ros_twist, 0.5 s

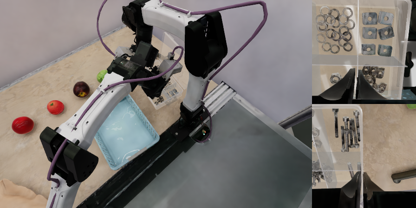R 284 -311 151, 1 15 -99, 98 -18 -2, 2. L 151 -250 137, -13 -60 -79, -98 18 2, 2. Camera -105 -5 689, 36 -32 -88, -66 -75 0

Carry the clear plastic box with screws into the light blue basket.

right_twist: {linear: {x: 0.011, y: 0.103, z: 0.029}, angular: {x: 0.02, y: -0.02, z: 0.08}}
right_gripper: {position: 0.000}
left_twist: {linear: {x: 0.004, y: 0.092, z: 0.030}, angular: {x: 0.12, y: -0.03, z: 0.06}}
left_gripper: {position: 0.000}
